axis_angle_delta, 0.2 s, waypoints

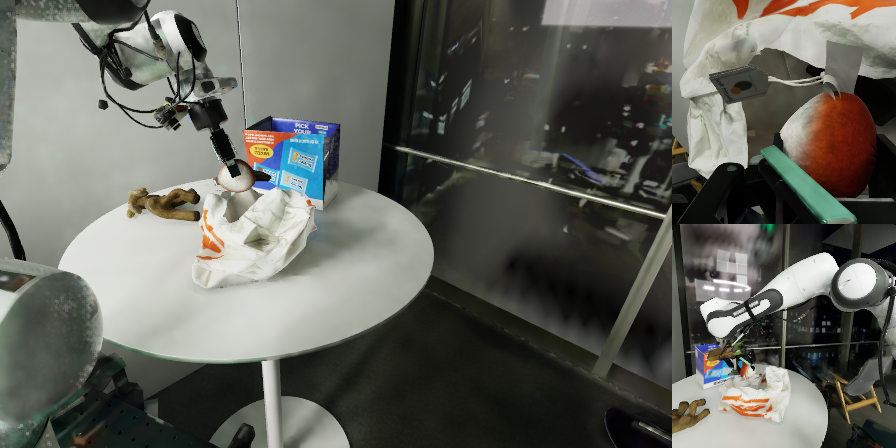R 606 194 178, -1 -44 -90, 71 63 -31, 66. Camera -52 -331 460, 83 34 -44, 39 -92 4

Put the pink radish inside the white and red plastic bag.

position: 1.3 -2.6 -4.2; rotation: -0.01 -0.06 -1.00 10.4; gripper: 2.6
